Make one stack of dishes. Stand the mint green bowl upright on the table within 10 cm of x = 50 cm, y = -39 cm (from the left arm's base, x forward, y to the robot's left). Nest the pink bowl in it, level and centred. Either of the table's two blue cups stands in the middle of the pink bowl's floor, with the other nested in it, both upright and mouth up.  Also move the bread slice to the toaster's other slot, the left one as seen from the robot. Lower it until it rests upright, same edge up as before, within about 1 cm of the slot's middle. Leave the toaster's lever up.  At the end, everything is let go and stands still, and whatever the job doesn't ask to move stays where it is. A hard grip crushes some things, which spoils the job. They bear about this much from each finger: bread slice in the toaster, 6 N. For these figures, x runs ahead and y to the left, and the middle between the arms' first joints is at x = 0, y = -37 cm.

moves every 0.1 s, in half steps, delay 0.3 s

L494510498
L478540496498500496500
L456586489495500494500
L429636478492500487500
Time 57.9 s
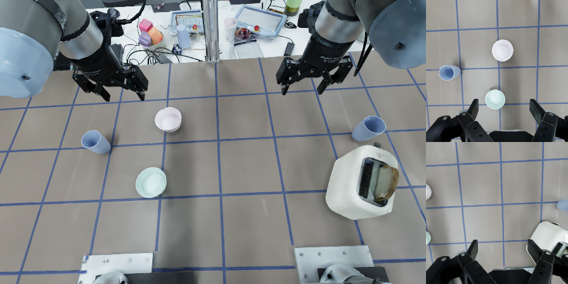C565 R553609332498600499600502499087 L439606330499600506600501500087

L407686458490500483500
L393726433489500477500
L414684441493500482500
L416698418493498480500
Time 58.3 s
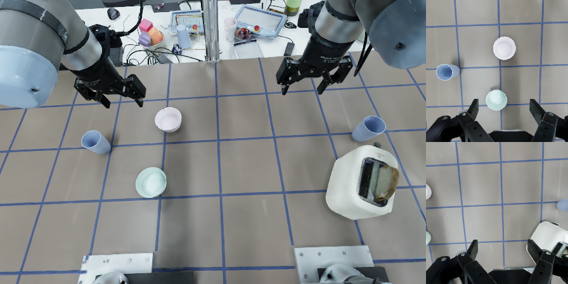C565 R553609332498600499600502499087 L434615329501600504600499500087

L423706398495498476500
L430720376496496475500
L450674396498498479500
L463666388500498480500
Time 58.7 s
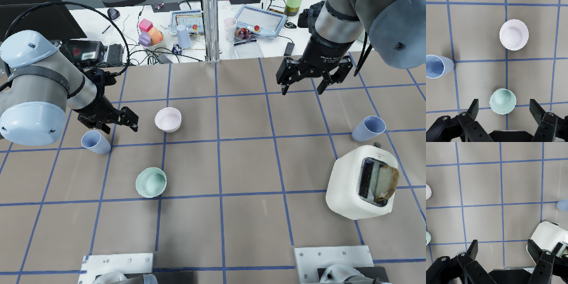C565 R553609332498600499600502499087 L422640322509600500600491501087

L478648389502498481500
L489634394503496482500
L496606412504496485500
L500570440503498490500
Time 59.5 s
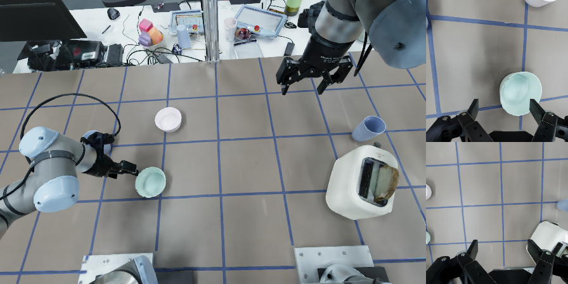C565 R553609332498600499600502499087 L414677297525597500597475503087

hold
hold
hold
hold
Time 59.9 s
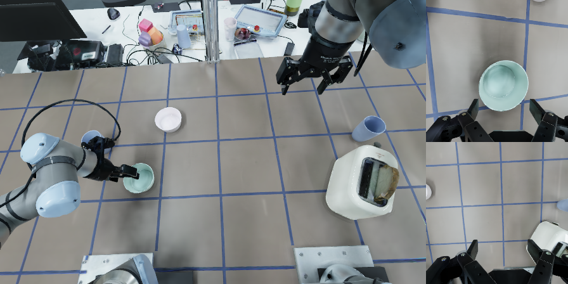C565 R553609332498600499600502499087 L414679296526597501597474503087

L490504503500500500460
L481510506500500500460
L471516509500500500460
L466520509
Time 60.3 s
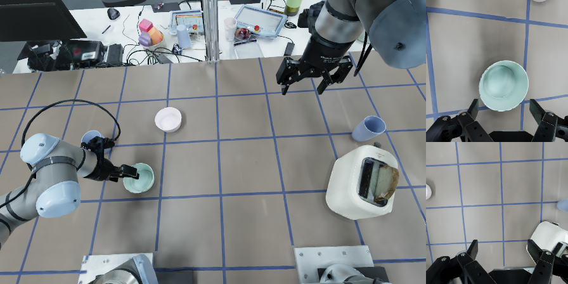C565 R553609332498600499600502499087 L414679296526597501597474503087

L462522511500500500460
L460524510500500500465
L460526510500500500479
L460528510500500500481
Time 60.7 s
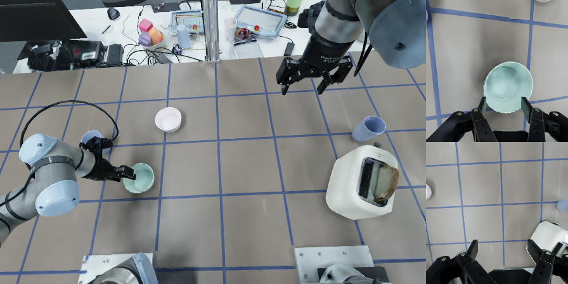C565 R553609332498600499600502499087 L411680297526597501596474503057

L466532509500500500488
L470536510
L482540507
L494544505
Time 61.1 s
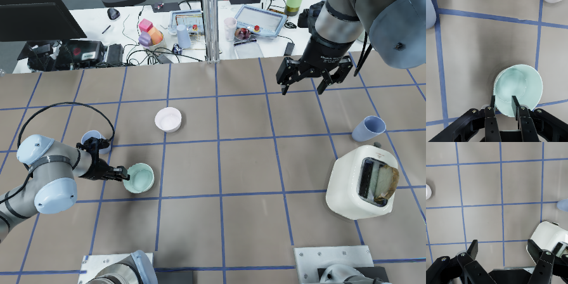C565 R553609332498600499600502499087 L407683298526597501596474503030

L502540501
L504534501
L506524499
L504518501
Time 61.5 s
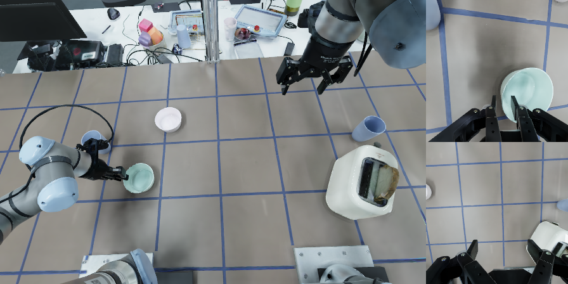C565 R553609332498600499600502499087 L404688299526597501596474503028

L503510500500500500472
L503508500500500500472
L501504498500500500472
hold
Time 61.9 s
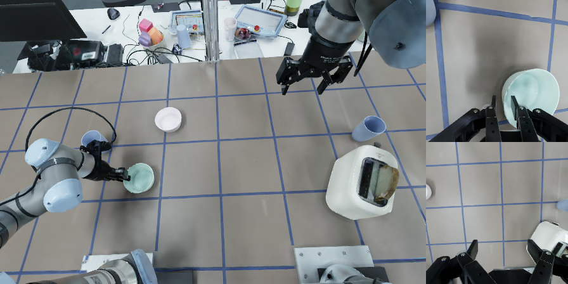C565 R553609332498600499600502499087 L405691299526597501596474503028

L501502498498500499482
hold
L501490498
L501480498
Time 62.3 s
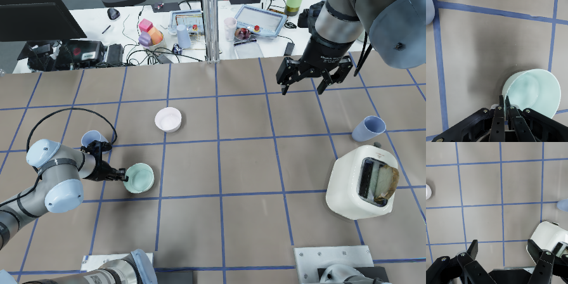C565 R553609332498600499600502499087 L405691299526597502597474503003

L504454501
L508430506
L516424509
L524426511
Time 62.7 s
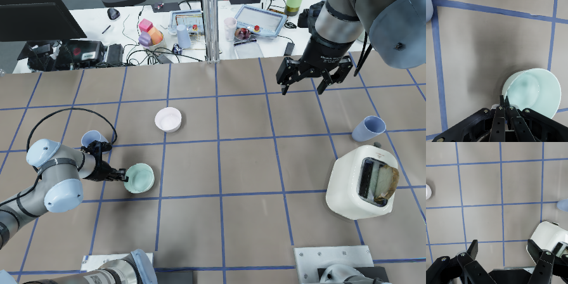C565 R553609332498600499600502499087 L405691299527596501596473504003

L520446510
L517464508
L509478504
L505488504
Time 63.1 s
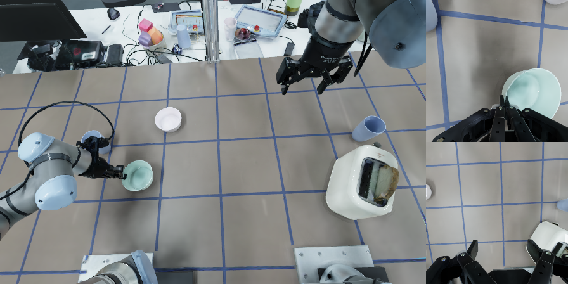C565 R553609332498600499600502499087 L407682300527596501596473504003

L500492503
L500494503
L499496502
hold
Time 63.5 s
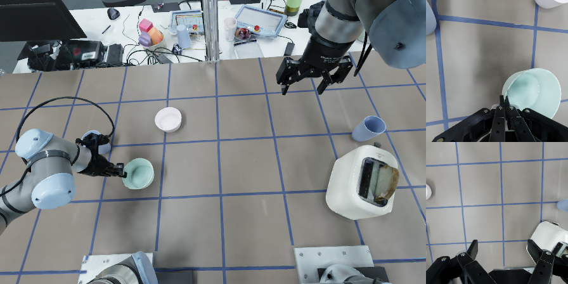C565 R553609332498600499600502499087 L408680300527596501596473504003

hold
hold
hold
L507500508
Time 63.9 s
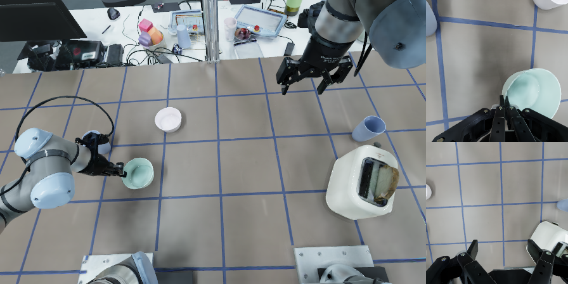C565 R553609332498600499600502499087 L408679300526596501596474504003

L527500530499500502498
L562500561
L610502594499500504498
L662504620
L717510637
L685510607
L721516602
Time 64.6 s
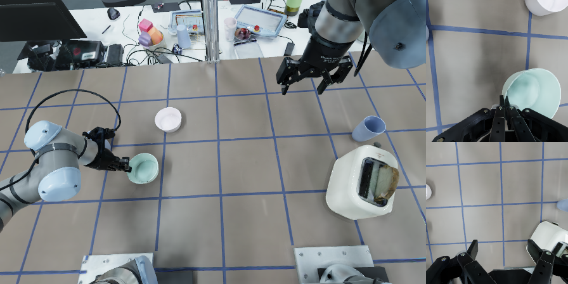C565 R553609332498600499600502499087 L415679307526597501597474504003

L753522588
L707520564
L735526550
L739528533500500497498
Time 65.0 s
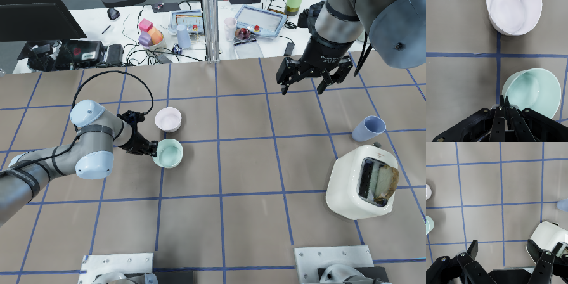C565 R553609332498600499600502499087 L438680321524597501597476504003

L736530518
L698526508
L639520501
L584514498
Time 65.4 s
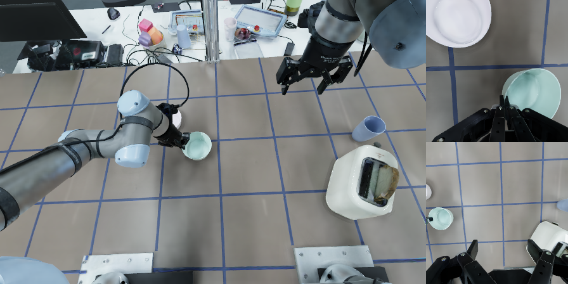C565 R553609332498600499600502499087 L469683329525597501597475504003

L544510498
L521506498
L508504499
hold
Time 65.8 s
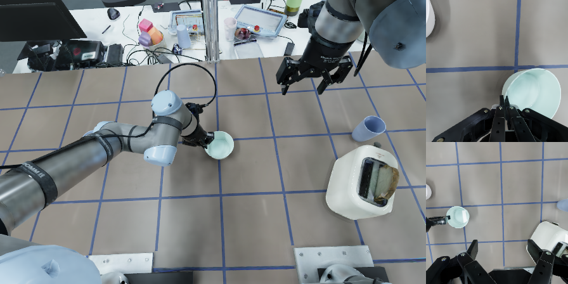C565 R553609332498600499600502499087 L485685329525597501597475504003

L494500501
L492500501
L492498501
L492498501
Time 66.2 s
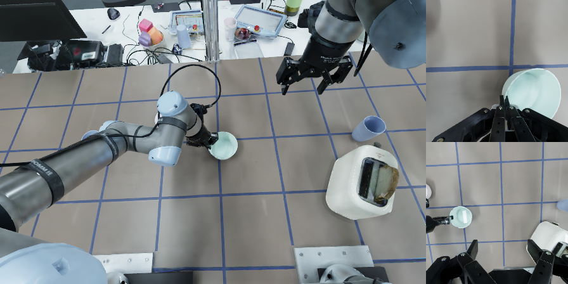C565 R553609332498600499600502499087 L488686329526597501597474504003

L494498501
L497498498
hold
hold
